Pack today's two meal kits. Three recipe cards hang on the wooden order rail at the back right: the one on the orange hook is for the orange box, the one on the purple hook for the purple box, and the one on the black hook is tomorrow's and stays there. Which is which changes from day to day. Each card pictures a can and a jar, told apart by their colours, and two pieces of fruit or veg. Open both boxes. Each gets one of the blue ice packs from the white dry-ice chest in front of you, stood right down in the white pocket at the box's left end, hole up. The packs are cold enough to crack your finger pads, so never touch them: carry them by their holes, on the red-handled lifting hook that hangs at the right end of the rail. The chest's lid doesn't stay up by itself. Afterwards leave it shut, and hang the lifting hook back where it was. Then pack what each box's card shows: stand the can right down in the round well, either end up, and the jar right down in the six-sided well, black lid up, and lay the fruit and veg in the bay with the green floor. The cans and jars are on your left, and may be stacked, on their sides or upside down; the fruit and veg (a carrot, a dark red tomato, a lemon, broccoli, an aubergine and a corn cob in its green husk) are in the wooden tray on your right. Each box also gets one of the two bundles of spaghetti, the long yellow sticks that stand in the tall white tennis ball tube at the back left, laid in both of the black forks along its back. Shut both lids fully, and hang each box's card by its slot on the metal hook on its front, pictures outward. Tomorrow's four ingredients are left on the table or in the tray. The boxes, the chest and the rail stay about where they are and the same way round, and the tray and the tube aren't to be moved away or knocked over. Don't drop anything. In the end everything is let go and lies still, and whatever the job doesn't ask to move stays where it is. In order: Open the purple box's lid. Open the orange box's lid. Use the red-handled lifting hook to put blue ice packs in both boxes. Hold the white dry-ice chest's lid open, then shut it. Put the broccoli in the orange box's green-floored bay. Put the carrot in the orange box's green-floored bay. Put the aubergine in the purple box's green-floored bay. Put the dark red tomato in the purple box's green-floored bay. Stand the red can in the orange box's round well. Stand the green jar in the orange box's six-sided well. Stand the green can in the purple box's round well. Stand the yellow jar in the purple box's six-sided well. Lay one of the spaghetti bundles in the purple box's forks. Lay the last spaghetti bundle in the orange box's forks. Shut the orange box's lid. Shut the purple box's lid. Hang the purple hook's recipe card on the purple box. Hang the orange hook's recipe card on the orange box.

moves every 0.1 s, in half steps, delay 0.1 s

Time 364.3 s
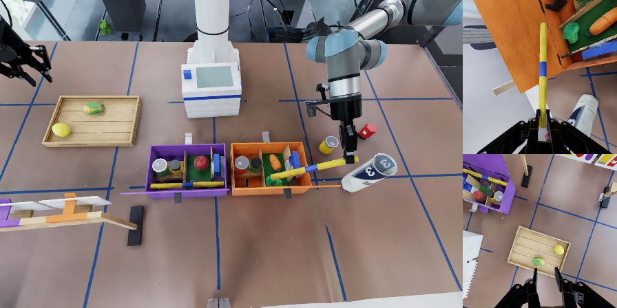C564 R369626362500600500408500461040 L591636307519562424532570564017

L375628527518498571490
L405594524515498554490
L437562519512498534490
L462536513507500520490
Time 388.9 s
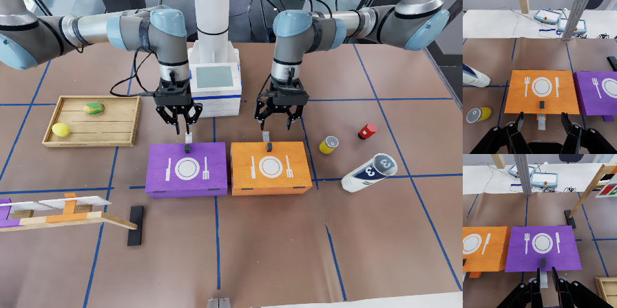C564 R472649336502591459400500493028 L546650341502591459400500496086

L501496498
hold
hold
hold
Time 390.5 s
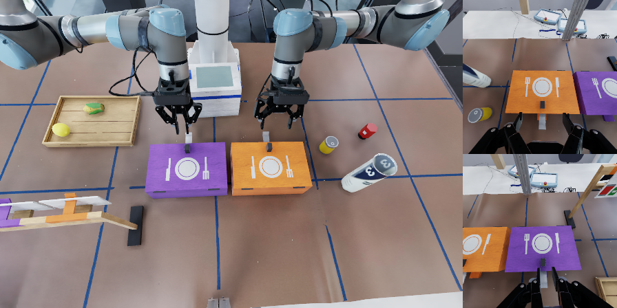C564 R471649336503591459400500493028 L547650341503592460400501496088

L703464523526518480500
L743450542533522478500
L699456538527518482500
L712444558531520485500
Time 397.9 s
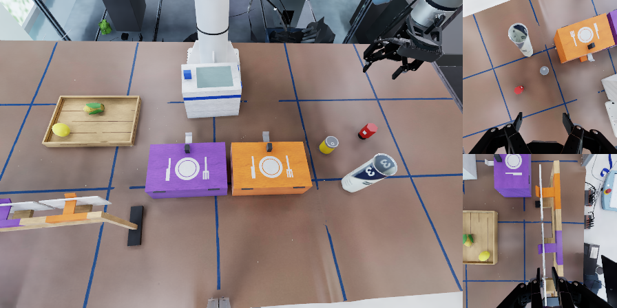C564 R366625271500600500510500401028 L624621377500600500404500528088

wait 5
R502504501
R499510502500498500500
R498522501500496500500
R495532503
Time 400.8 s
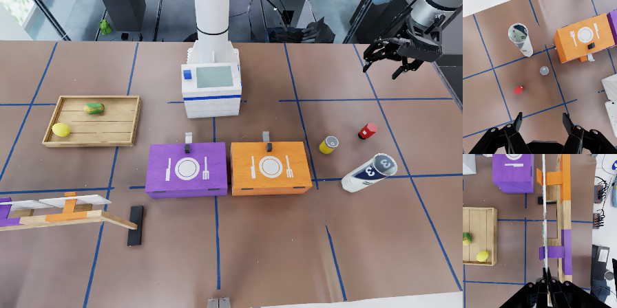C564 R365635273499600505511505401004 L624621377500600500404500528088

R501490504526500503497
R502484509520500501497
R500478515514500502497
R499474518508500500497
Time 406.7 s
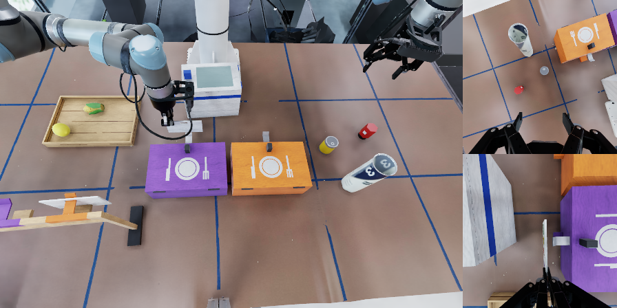C564 R457670356498600500508501400004 L624621377500600500404500528088

R516538496
R509518498
R504508499
R504502499
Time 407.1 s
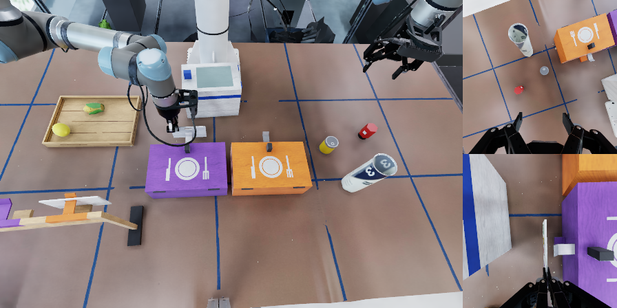C564 R459676356500600500507500400004 L624621377500600500404500528088

hold
hold
hold
hold
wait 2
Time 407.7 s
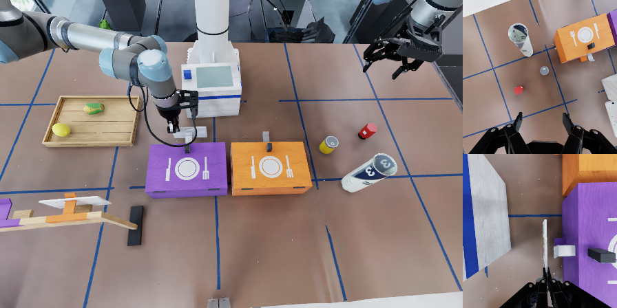C564 R460677356500600500507500400004 L624621377500600500404500528088

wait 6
R499502498
R499502496
R499502496
R500502494
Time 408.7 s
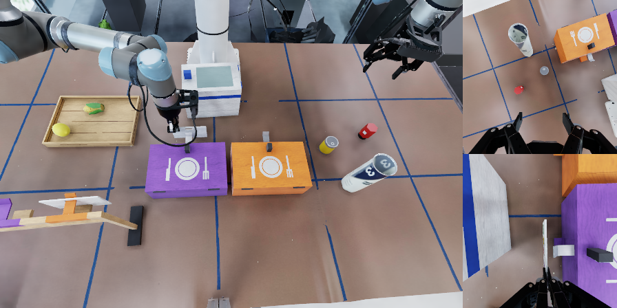C564 R460676355501600500507500400004 L624621377500600500404500528088

R502500494
R502500494
R502500494
R502500492
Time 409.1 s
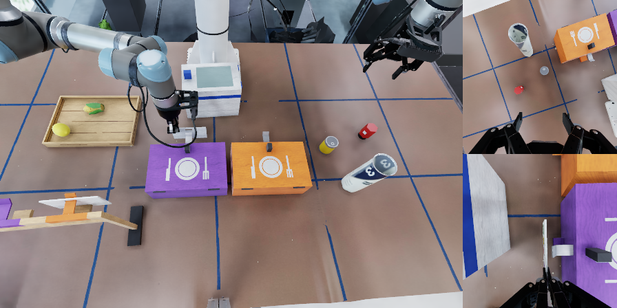C564 R460676355501600500507500400004 L624621377500600500404500528088

R502500492
R502498492
R502498492
R502498494
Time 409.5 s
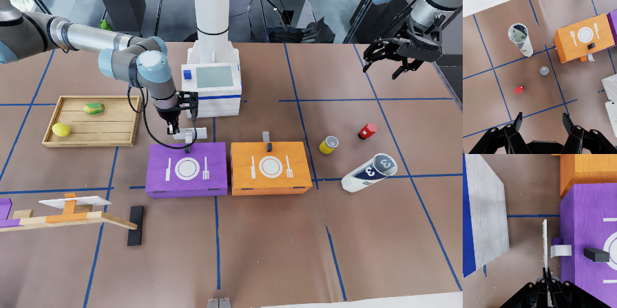C564 R460676354501600500507500400004 L624621377500600500404500528088

R502500494
R502500494
R500502492
R502502494
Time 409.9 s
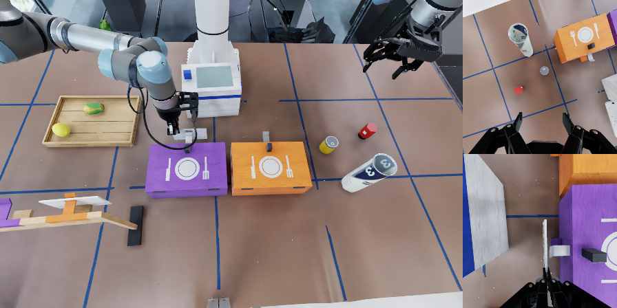C564 R460676353501600500507500400004 L624621377500600500404500528088

R502500494
R502500494
R502500492
R502500494
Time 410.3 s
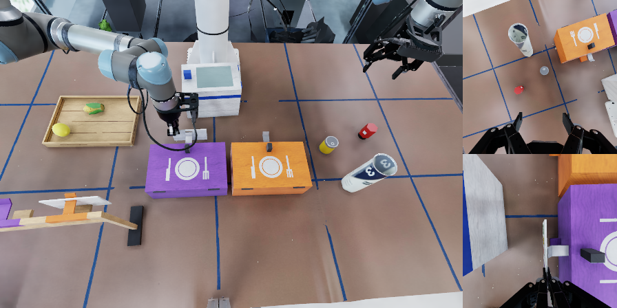C564 R460676352501600500507500400004 L624621377500600500404500528088

R502500494
R501500496
R499500498
R497500497
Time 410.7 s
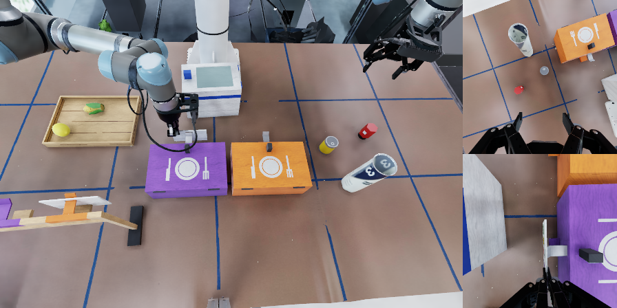C564 R460676351501600500507500400004 L624621377500600500404500528088

R497502497
R497502497
R497502497
R497504497
R499504498
R499504496
R499506496
R501506496
R502504494
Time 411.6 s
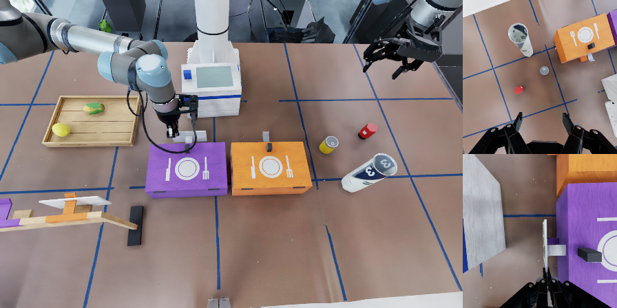C564 R460677351500600500507500400004 L624621377500600500404500528088

R503504495
R503502495
R503502495
R503502495
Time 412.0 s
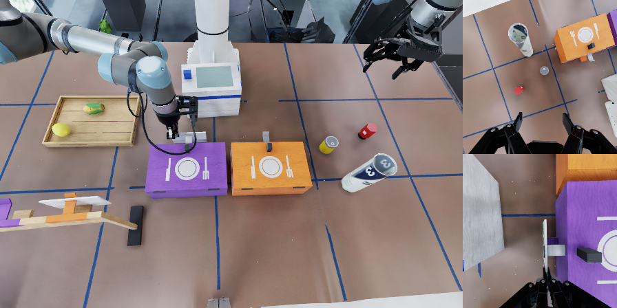C564 R459677350500600500507500400004 L624621377500600500404500528088

R503504495
R503504497
R503504497
R503504495
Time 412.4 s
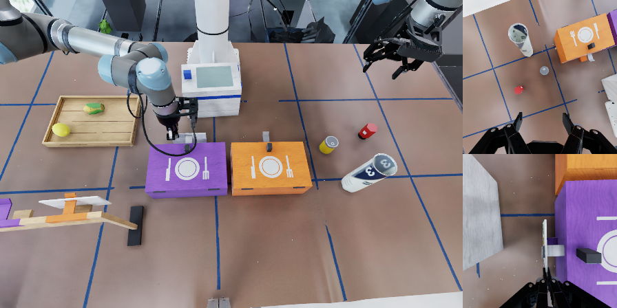C564 R459678349500600500507500400004 L624621377500600500404500528088

R503502495
R503502495
R503502495
R505502497
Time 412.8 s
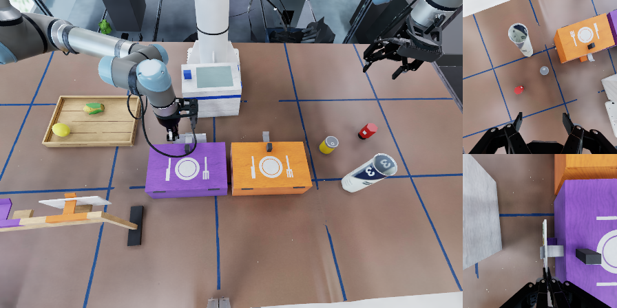C564 R460679349500600500507500400004 L624621377500600500404500528088

R504500499
hold
R504498501
hold
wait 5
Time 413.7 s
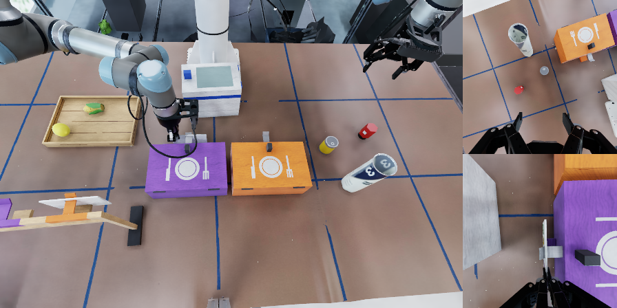C564 R460679348500600500507500400004 L624621377500600500404500528088

hold
R500500500500498500518
R500500500500498500518
R500500500500498500518
R500498500500500500518
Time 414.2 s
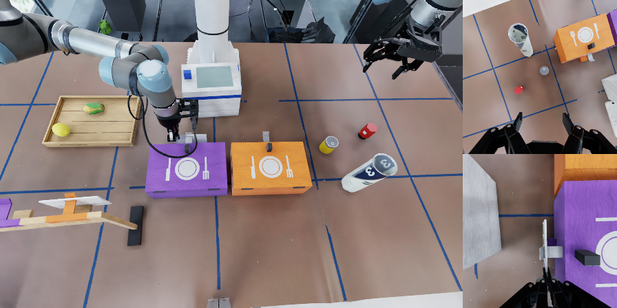C564 R460679348500600500508500400006 L624621377500600500404500528088

R500498500500500500513
hold
R500476500
R500452500
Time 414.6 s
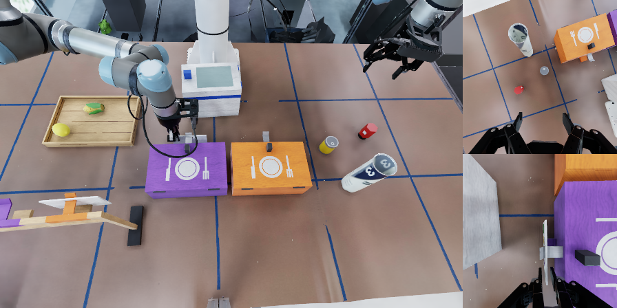C564 R460678348500600500508500400022 L624621377500600500404500528088

R496432493
R490420485
R474402466500500500504
R458390448
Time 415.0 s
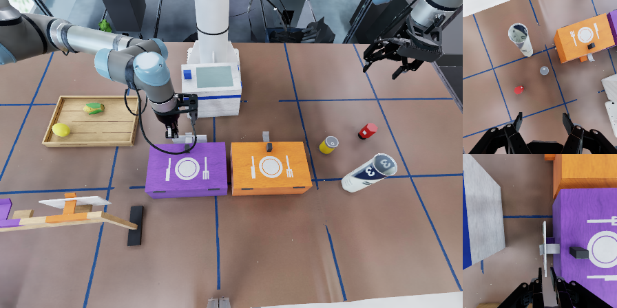C564 R460671348500600500508500400022 L624621377500600500404500528088

R446378432
R437370423
R435366419
R433364416
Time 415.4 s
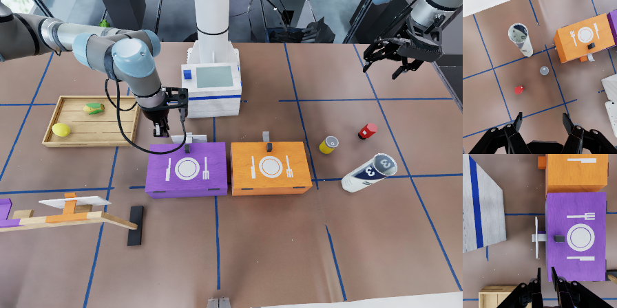C564 R454658341500600500508500400026 L624621377500600500404500528088

R431364416
R431364416
R447396436
R462428455
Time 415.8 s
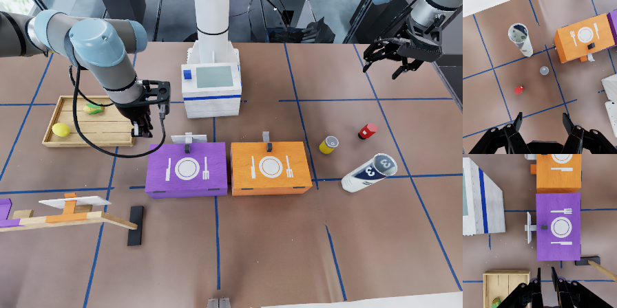C564 R446642331500600500508500400026 L624621377500600500404500528088

R478458474
R489478487
R494490492
R497494495
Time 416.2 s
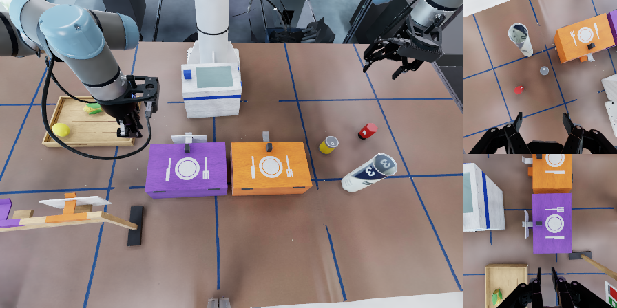C564 R443635327500600500508500400026 L624621377500600500404500528088

R499498498
hold
hold
hold
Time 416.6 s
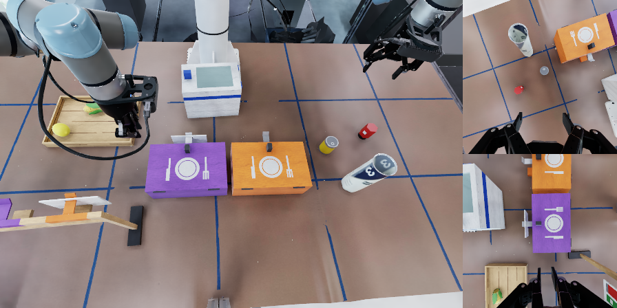C564 R442634326501600500508500400026 L624621377500600500404500528088

hold
R488498476
R449488412499498504500
R390468328500496506500
R328440252501494504500
R348444286501496504500
R382454343
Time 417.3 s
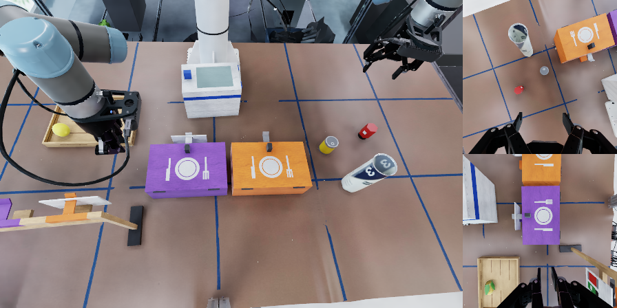C564 R432631309499600500509500400026 L624621377500600500404500528088

R356438334501496498500
R336424329
R360434357
R373438378
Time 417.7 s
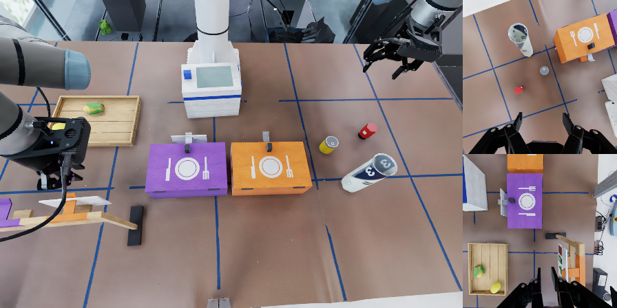C564 R415624288498600500511500401026 L624621377500600500404500528088

R415458422
R446474453
R471486476
R485492488
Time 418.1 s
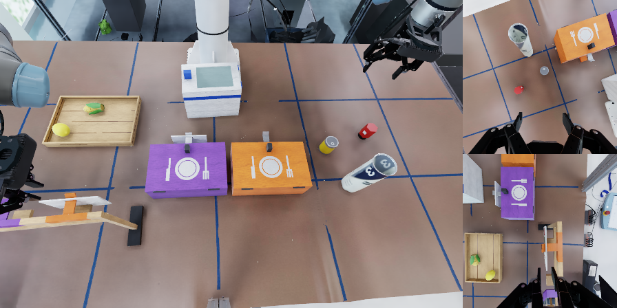C564 R403619277499600500511500401026 L624621377500600500404500528088

R495496495
hold
R505502503
R505504505
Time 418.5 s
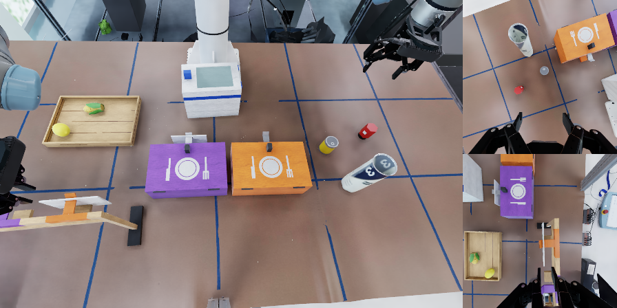C564 R401617275499600500512500401026 L624621377500600500404500528088

R505504505
R505504505
R505504505
R501504502
hold
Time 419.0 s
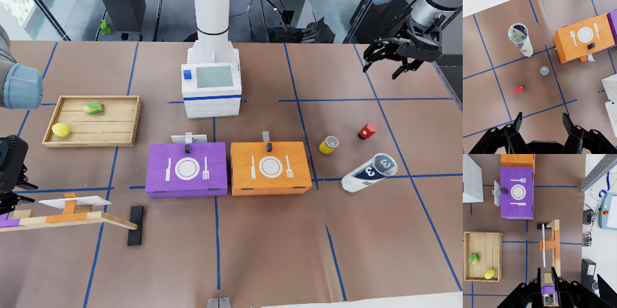C564 R402618276499600500512500401026 L624621377500600500404500528088

hold
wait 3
R498512499
R496522499
R499534498
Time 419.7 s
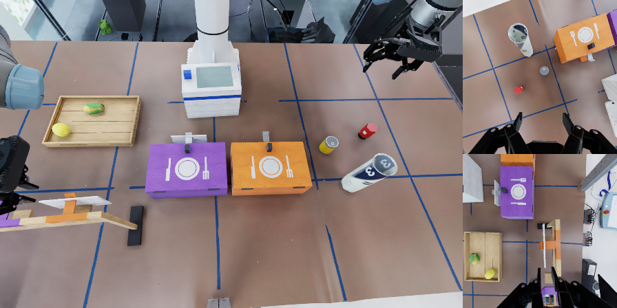C564 R402618276499600500511500401026 L624621377500600500404500528088

R498542499
R501546498
R500548500
R500538500
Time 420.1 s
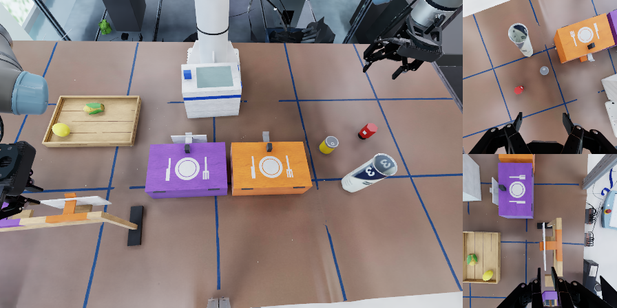C564 R401623276499600500511500401026 L624621377500600500404500528088

R500540500
R500540500
R500532500
R502534501
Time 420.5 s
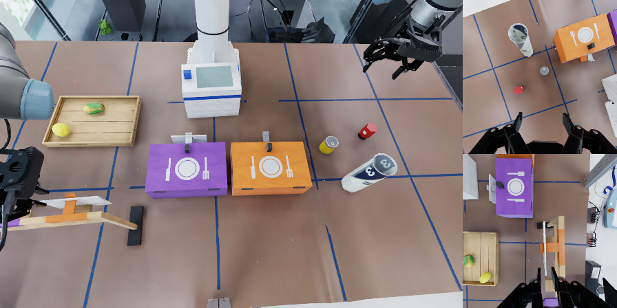C564 R401628276499600500511500401026 L624621377500600500404500528088

R502538501
R502542501
R501536498
R499530498
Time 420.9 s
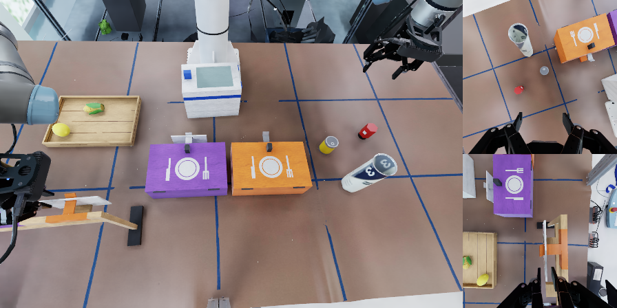C564 R401632276499600500511500401026 L624621377500600500404500528088

R501518498
R500512500
R502506501
R502504501
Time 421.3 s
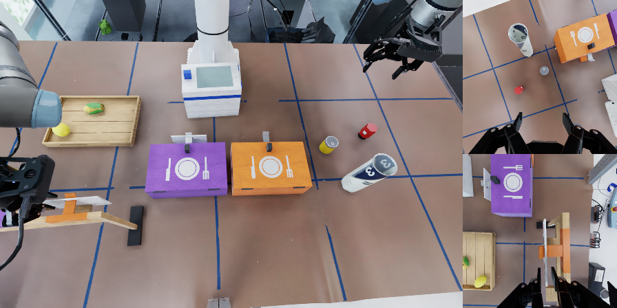C564 R401635275499600500511500401026 L624621377500600500404500528088

R504500501501500498475
R502500501501500498475
R502498501501500498475
R501498502
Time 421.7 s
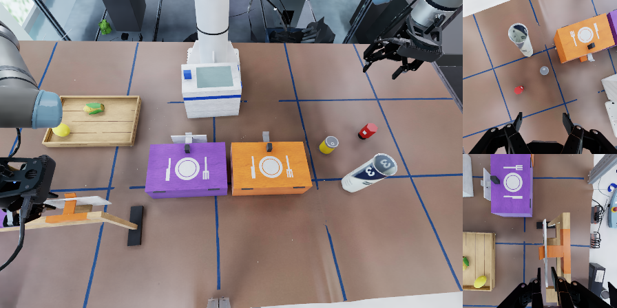C564 R401635276499600500512501401022 L624621377500600500404500528088

R501498502500500500482
R499496502
R499496504506500502500
R498494506512500501500
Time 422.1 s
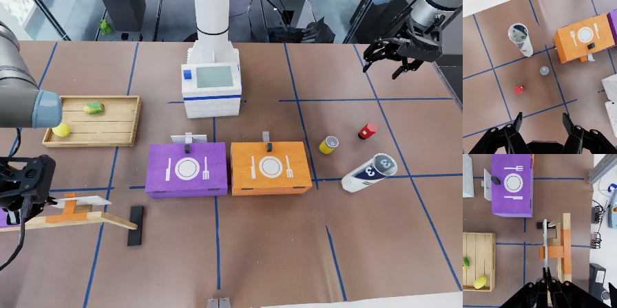C564 R401635276500600501511501401004 L624621377500600500404500528088

R500494506518500503497
R500492506522500502497
R500492506524500502497
R500490506526500503497
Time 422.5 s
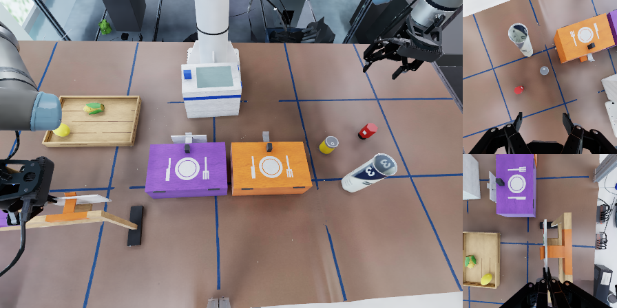C564 R401635277499600507511507401004 L624621377500600500404500528088

R499486510520500503497
R500480515514500502497
R499476518508500500497
R498472522
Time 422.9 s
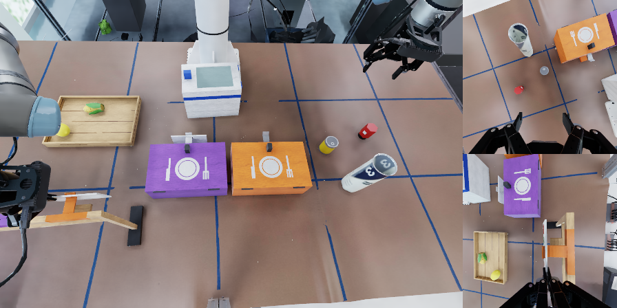C564 R401634278498599516511516402004 L624621377500600500404500528088

R499470520
R499470520
R498470522
R500468523
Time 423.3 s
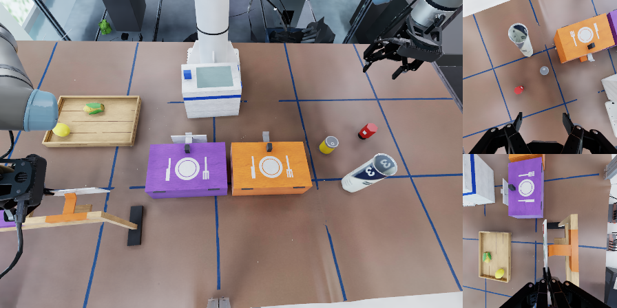C564 R401630281498598518511518402004 L624621377500600500404500528088

R505464522
R509462521
R516460519
R522458518
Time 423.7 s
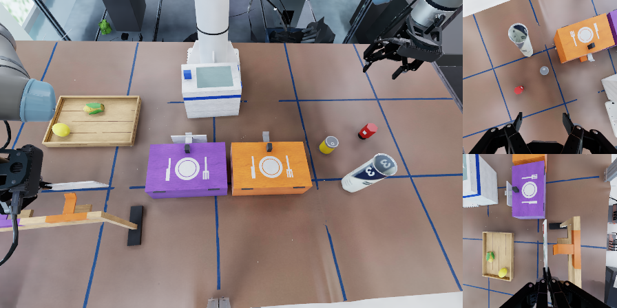C564 R401626284498598518511518402004 L624621377500600500404500528088

R521466514
R518474509
R512484503
R508490502
